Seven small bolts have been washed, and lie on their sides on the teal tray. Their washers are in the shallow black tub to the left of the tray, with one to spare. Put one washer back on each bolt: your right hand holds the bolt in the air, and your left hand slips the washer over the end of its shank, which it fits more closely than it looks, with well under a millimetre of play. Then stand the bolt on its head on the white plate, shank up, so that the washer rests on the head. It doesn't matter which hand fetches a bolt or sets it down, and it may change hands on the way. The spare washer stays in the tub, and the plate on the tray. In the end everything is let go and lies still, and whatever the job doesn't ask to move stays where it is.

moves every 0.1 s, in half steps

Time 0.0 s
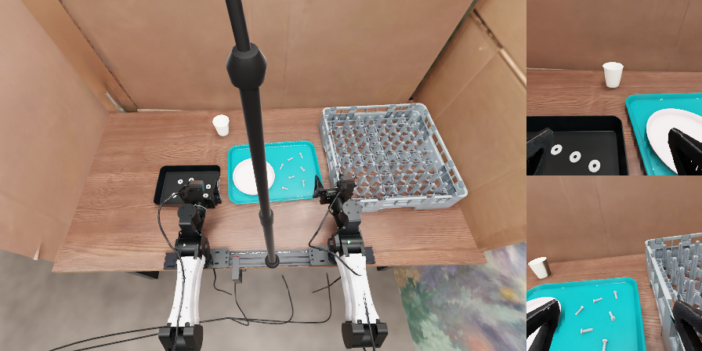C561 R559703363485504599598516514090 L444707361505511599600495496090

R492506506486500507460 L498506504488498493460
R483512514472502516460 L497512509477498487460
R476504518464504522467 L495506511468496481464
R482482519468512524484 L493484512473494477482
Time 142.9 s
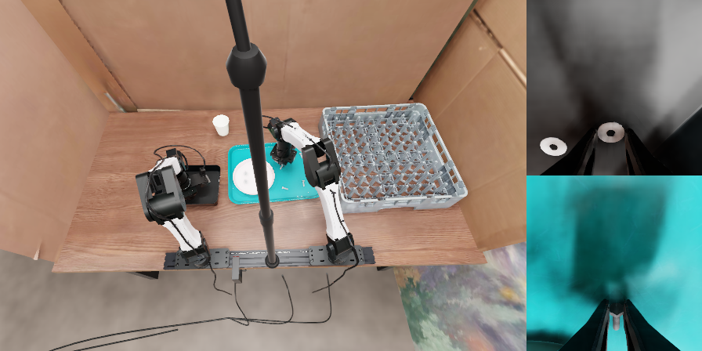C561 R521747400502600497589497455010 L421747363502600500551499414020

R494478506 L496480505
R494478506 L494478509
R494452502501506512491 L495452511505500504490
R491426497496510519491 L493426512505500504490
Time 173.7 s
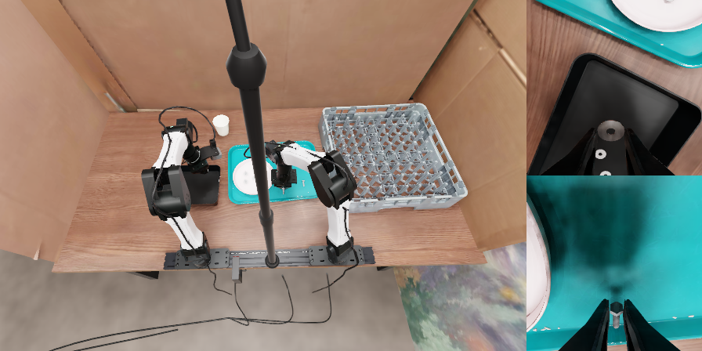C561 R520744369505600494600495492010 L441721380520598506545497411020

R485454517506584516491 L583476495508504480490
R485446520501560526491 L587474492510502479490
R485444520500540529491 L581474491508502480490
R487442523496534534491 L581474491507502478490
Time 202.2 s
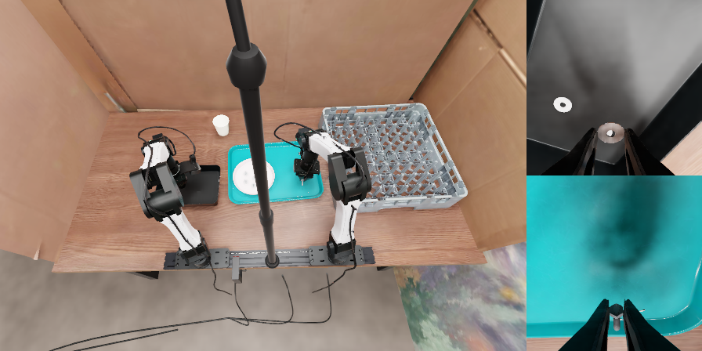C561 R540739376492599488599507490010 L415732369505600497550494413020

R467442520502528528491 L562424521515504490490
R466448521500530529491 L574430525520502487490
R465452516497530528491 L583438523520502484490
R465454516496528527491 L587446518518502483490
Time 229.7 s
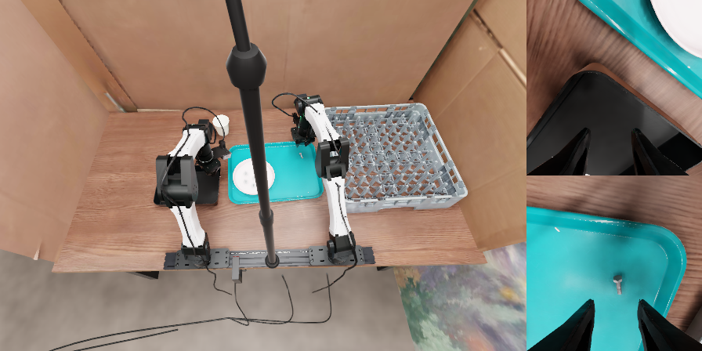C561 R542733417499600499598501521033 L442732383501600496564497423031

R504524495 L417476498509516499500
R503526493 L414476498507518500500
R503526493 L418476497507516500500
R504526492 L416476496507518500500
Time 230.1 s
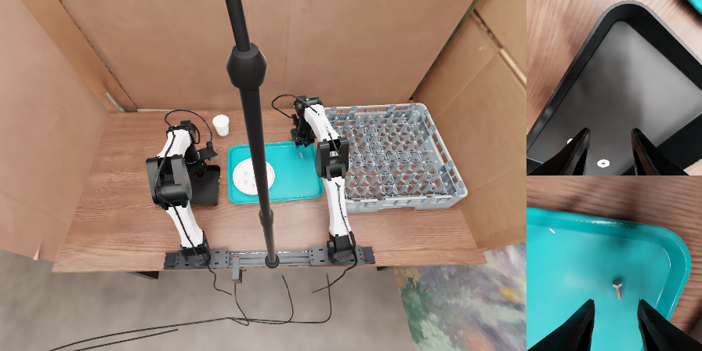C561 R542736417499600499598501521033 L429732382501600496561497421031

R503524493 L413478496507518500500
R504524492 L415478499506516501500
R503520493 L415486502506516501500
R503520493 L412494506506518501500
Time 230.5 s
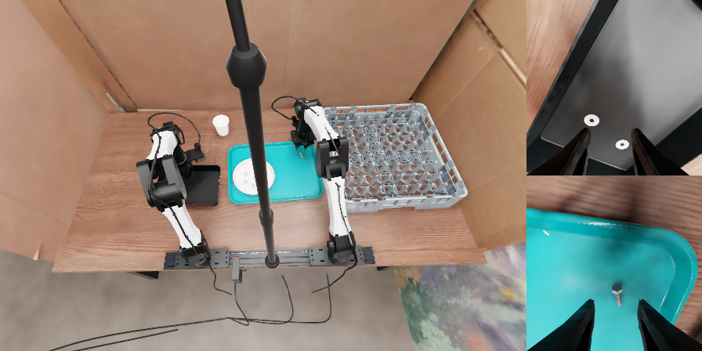C561 R542739417500600499598501521033 L416731381501600498557498418031

R503518493 L417502503503516501500
R503518493 L436520502503514501500
R502516496 L457528507506512501500
R503516493 L470534506503510501500
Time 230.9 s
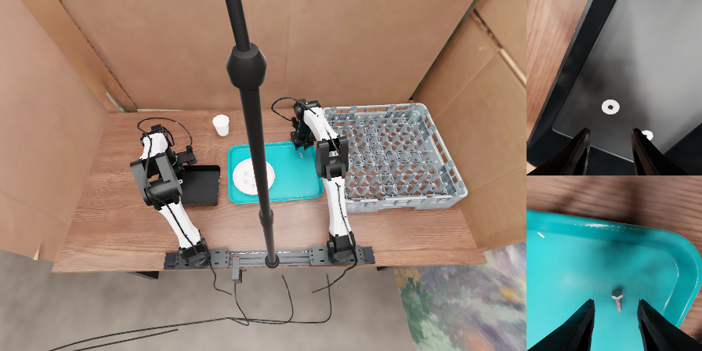C561 R542740417500600499598501521033 L407735382500600500553500415031

R503514493 L478538493498506497500
R503514493 L483534490
R503512493 L486528490
R503514493 L490522492
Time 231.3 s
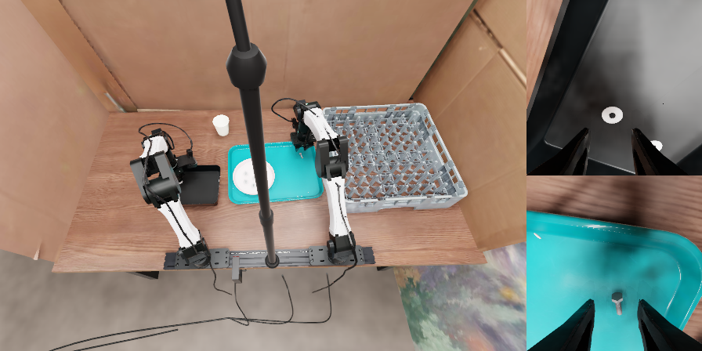C561 R542742417500600499598501521033 L406741382500600499551499414031

R503512493 L491520494
R501510494 L491518494
R503512493 L491518494
R503512493 L493518493
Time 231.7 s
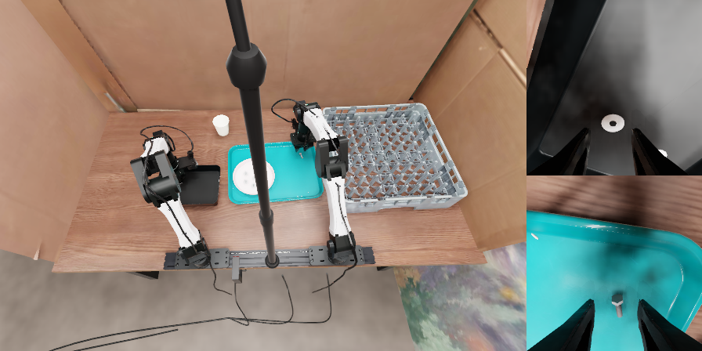C561 R542743416500600499598501521033 L406743382500600499551499414031

R503510493 L492514491
R504508495 L492508491
R503508493 L491504494
R504506495 L489502495
R504506495 L491502494
R503506493 L491502494
R504506495 L491502494
R504506495 L489502495
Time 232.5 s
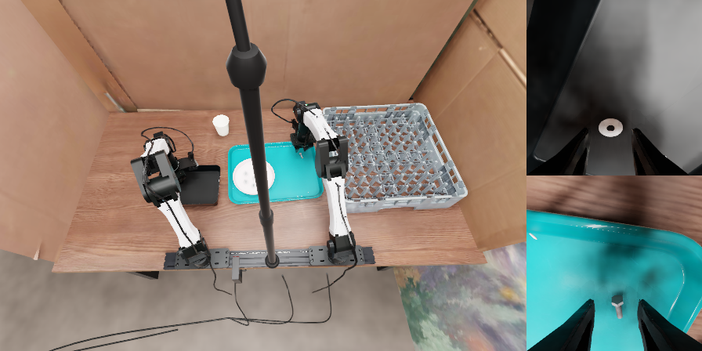C561 R542743416500600499598501521033 L406745381500600499551499414031

R504506495 L489502495
R504506495 L493502497
R504506495 L496502498
R504506495 L496500498
R504506495 L496500498
R504506495 L496500498
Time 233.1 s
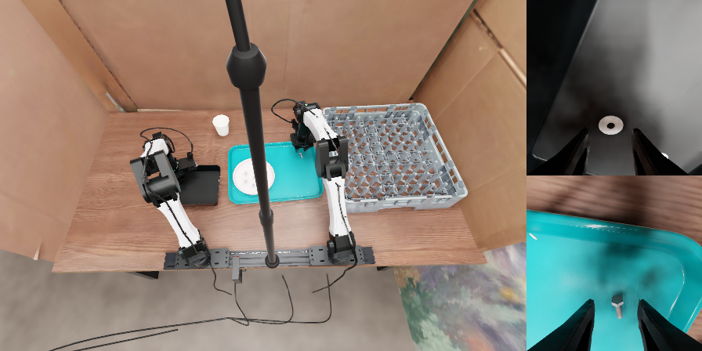C561 R542743416500600498598501521033 L405745381500600498551499414031

R504506495 L496500498
R502504496
R501502497
R501502497
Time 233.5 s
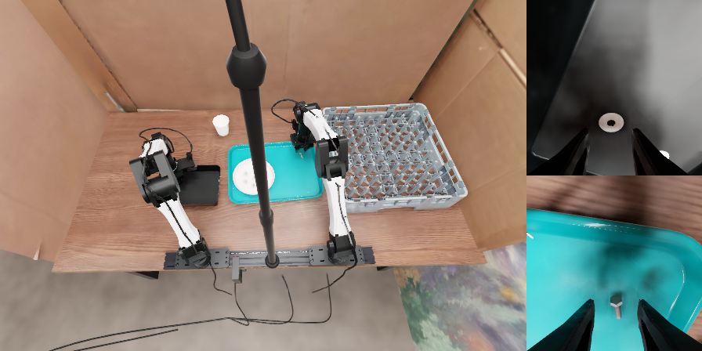C561 R542743416500600498598500521033 L405745381500600498551499414031

R501502497
R501502497
R501502497
R501502497
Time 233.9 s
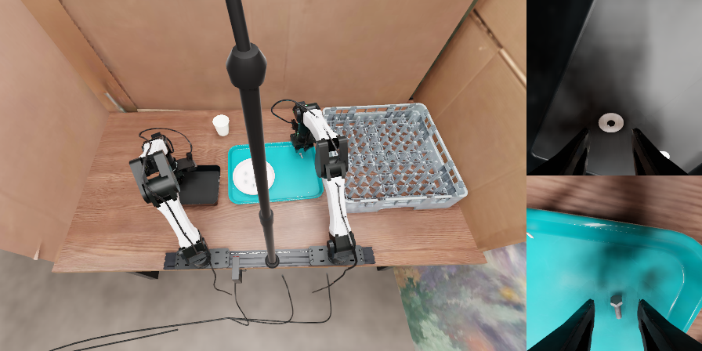C561 R542743416501600498598500522033 L405745381501600499551498414031

R501502497
R502502496
R502502496
hold
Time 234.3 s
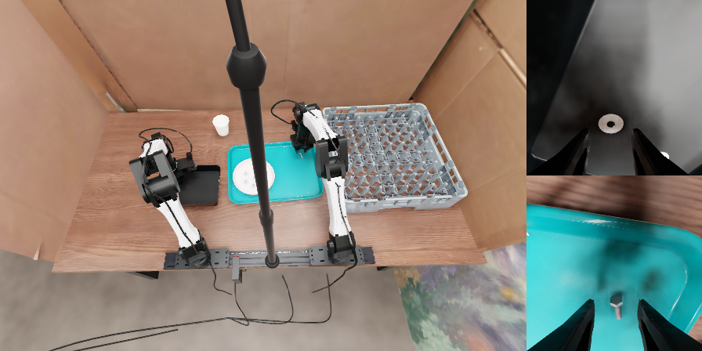C561 R543744416501600497598499522033 L405745381501600499551498414031

hold
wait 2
R499496503
R499496503
R500500500501492502500 L501502502
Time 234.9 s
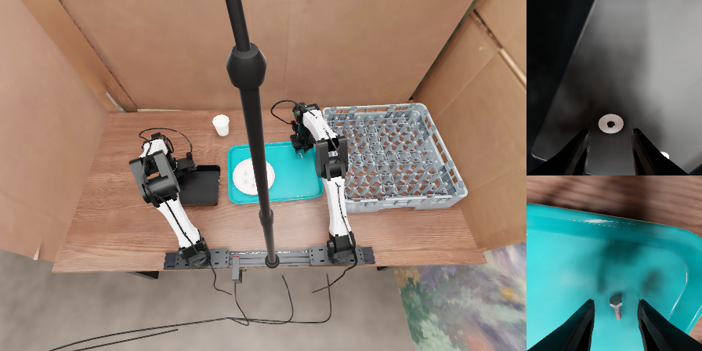C561 R543744416501600498597499523033 L405745381501600499551498414031

R499506498501482502500 L501506502504500502500
R501510494501474502500 L503508501
R499508496501480502491 L504512495
R499502498503488501491 L506512494
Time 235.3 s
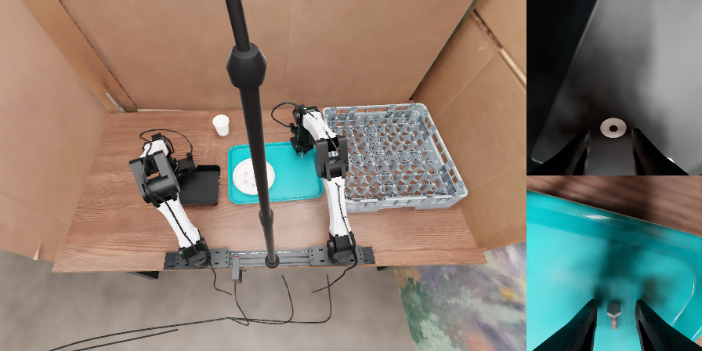C561 R543747415502600498595498532027 L405746381501600500551500414031

R499502498501494502495 L505508497
R495502496 L504506495
R495502496 L504504495
R495502496 L505504497
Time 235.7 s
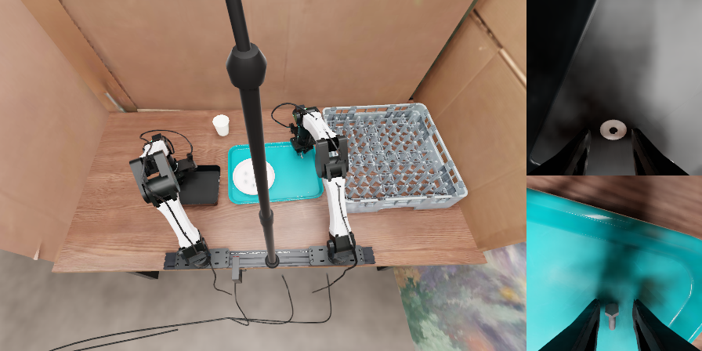C561 R544747415503600499594498533025 L405746381500600500551500414031

R495502496 L505504497
R495502496 L504504495
R495502496 L505504497
R495502496 L505504497
R496502498 L504504495
R496502498 L504504495
R495502496 L505504497
R496502498 L505502497
R496502498 L505502497
R496502498 L505506497
R496502498 L505508497
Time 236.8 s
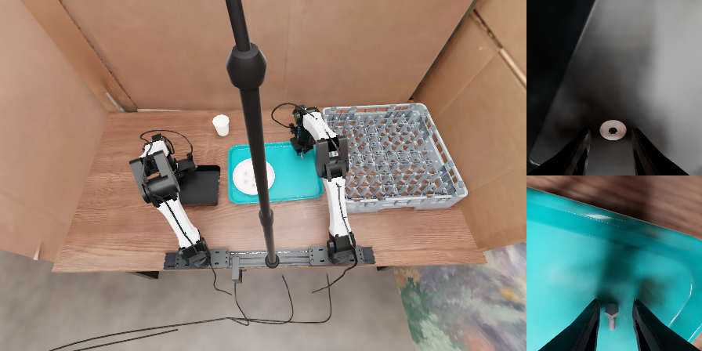C561 R544747415503600499594498534025 L405747381500600501551500414031

R496502498 L505508497
R496502498 L504508495
R496502498 L504506495
R496502498 L506506494
R496502498 L504506495
R496502498 L504506495
R496502498 L505506497
R496502498 L504506495
R496502498 L504506495
R496502498 L505506497
R496502498 L504506495
R496500498 L504506495
R496502498 L504506495
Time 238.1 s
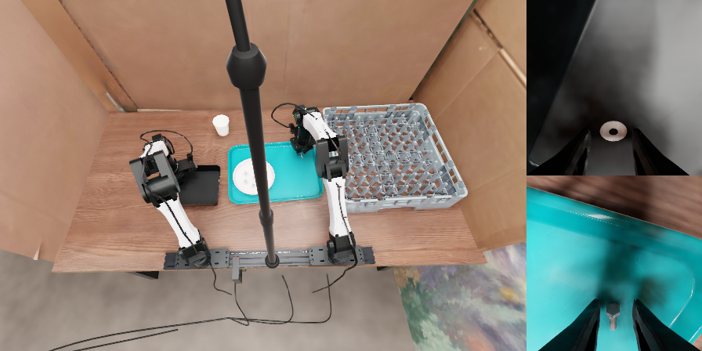C561 R543747415502600499594498534025 L405747381500600501551500414031

L504506495
L504506495
L505504497
L505504497
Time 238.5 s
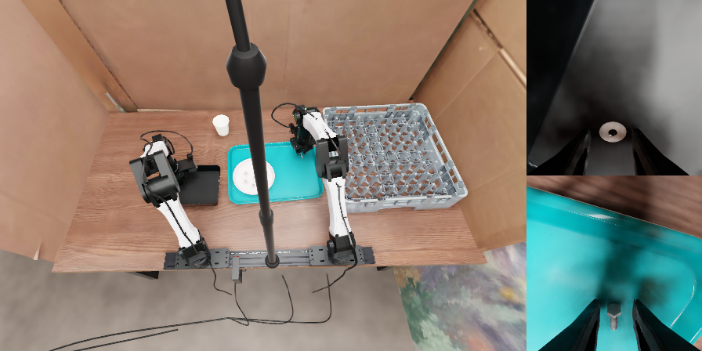C561 R543747415502600499594499534025 L405747381500600501551500414031

R500502500498500501475 L503502498
R501502502498500501475 L500500500
R504500502499500498491 L502500499500500500480
R509500503499500496491 L501502502500500500480
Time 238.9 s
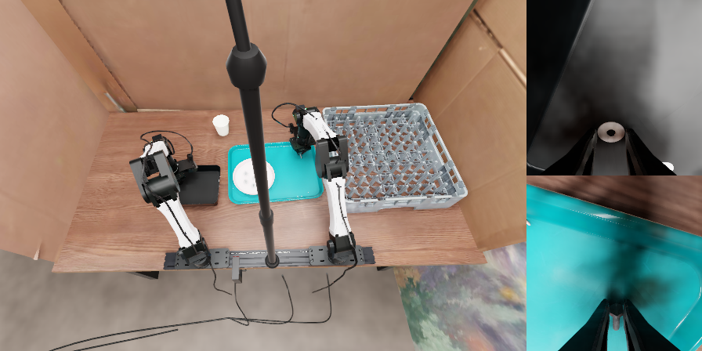C561 R542747415499600498594501534010 L405747381501600500551500414021

R509500506501500494491 L499500503500500500490
R509500506 L499500503500500500491
R509500506 L499498503500500500491
R511500505 L499498503500500500491
R509492503 L499490503
R511484505 L499482503
R509482506 L499480506
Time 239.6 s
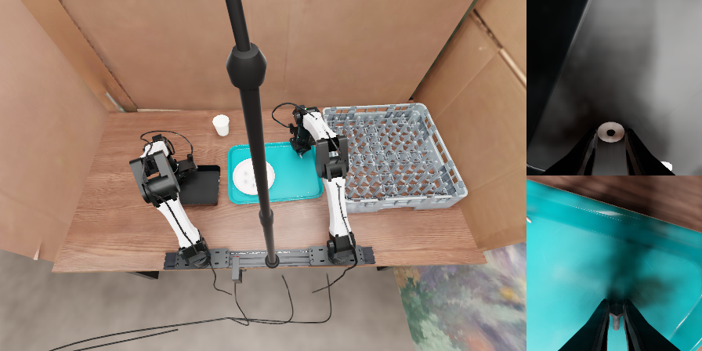C561 R542747414499600497594502534010 L405747380501600499551499414020

R509480510 L498478508
R510478518506500494491 L496476512
R511476519508500494491 L496474515507500503490
R504456514506508498491 L494450516507500503490
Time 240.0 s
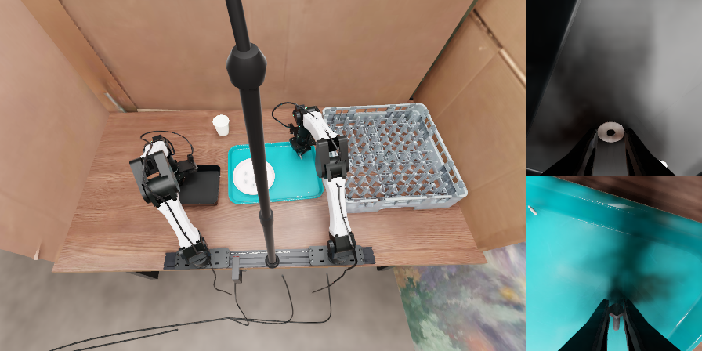C561 R542746413498600495594503534010 L406747379502600497551497414020

R502434503502516503491 L494424516507500503490
R494426499501528509491 L502400521511502502490
R488428501504538514491 L510386525516502502490
R492436503507534510491 L511396527517502503490
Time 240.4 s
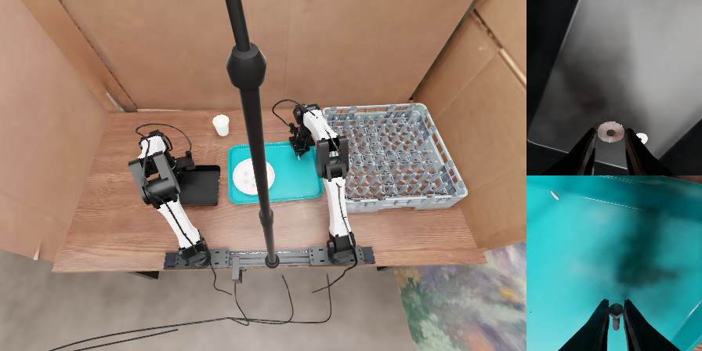C561 R538742410491599490596511524010 L407737378504600495551493414020

R492432498504536509491 L530406526519502499490
R493434490499536510491 L551414519517502493490
R496444486498536508491 L562418516518504490490
R496448483497536509491 L574424520521504488490
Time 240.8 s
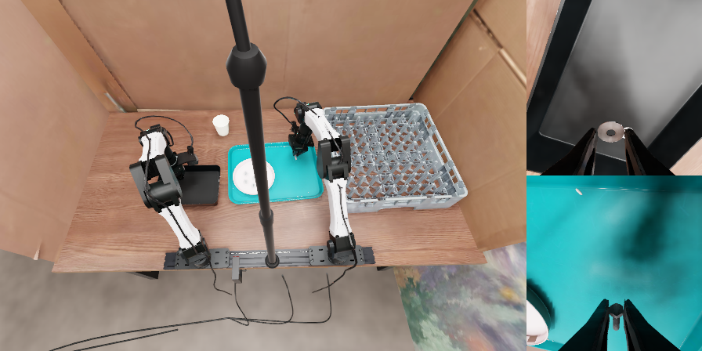C561 R535738407482598487598519509010 L413729378508600497549494413020

R496448483495538511491 L582434517520504487490
R497448488497536509491 L587444511517502486490
R496450486495538511491 L594454500515502483490
R496450483492540510491 L598460495513502479490
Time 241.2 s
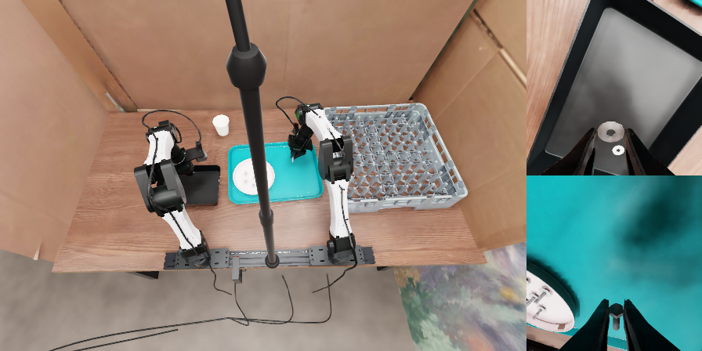C561 R531735402473595483596526492010 L425724379515599503546496411020

R497454485494538509491 L593460495513502479490
R497456485491538508491 L594460497513502479490
R496456486491538508491 L596460496514502481490
R498460489493536507491 L590462497514502481490
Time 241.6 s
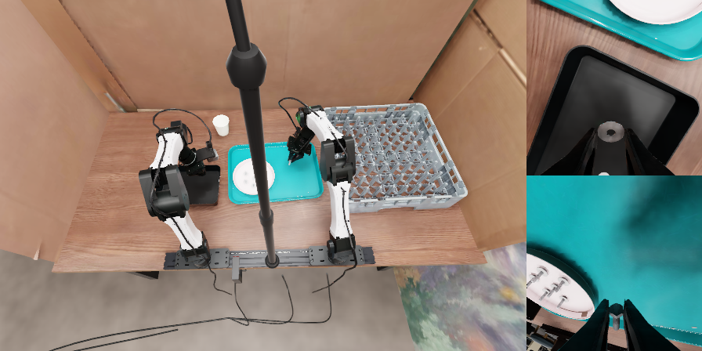C561 R527733396464591478592531475010 L439722378524597505543494410020

R495460489491536508491 L592460496514500481490
R493460486490538509491 L593460495514500478490
R495462489490534507491 L588462494513500479490
R494464487488534508491 L589462493513500479490
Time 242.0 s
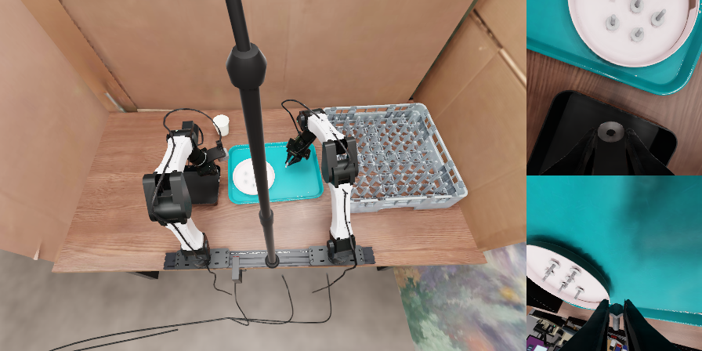C561 R524731392455586476585533458010 L451720378532594509541495409020

R493464486486536507491 L594462492513502479490
R493466486487532506491 L585462491511502481490
R491464487486532507491 L587460490510500479490
R487464485484534508491 L590462490512500478490
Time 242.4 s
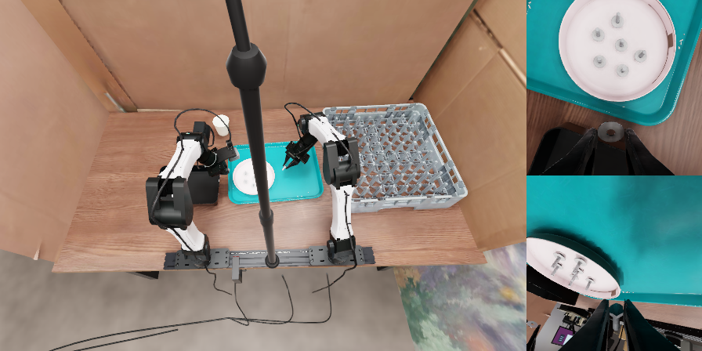C561 R521730387447580473576531443010 L464718378540591513538496408020

R489466488486530507491 L581464489509500482490
R487466485483530507491 L582462486508500480490
R485468481480530506491 L588460487510500479490
R489468483483528504491 L578462486508502480490
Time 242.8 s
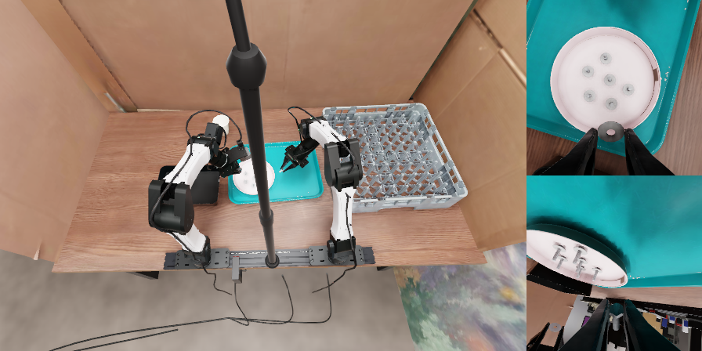C561 R518729382438573470565526429010 L477716377548586516536498407020

R487468485482528505491 L581462484508502480490
R482468481478528507491 L585464486510500479490
R484470484482524505490 L575466483507500481490
R490472492489516502490 L576470480503500483490
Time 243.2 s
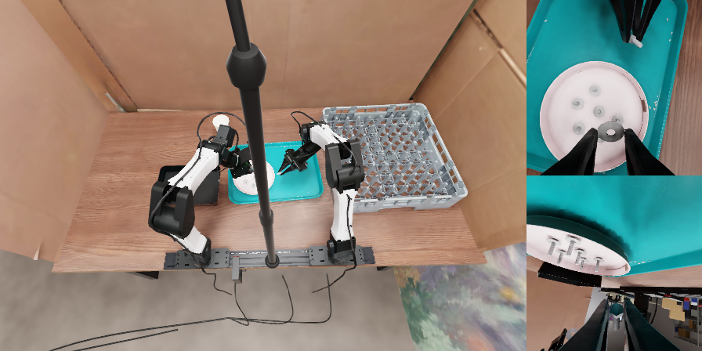C561 R516727378431566469555519419010 L488714376555582519534499406020

R495474503499510498490 L575474483504500485490
R497476507505504497490 L568478483504500488490
R502478506507502496491 L555486482502498492490
R502480506507502496491 L547490488501496494490
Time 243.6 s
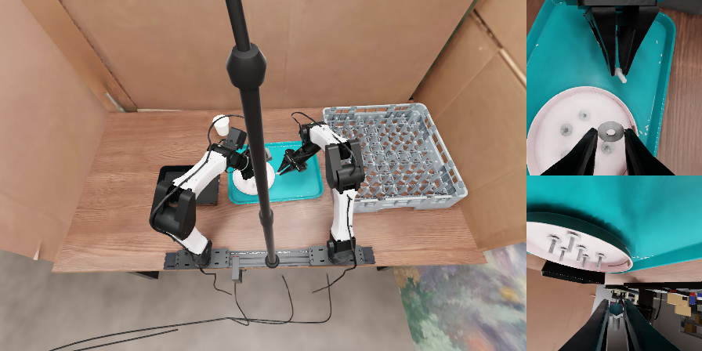C561 R515727378430564469553518417010 L499713375559578520533499406020

R503480508508502494490 L541494489
R504480507508502494490 L533496492
R504480507508500494490 L521498495
R504480507508500494490 L518502498
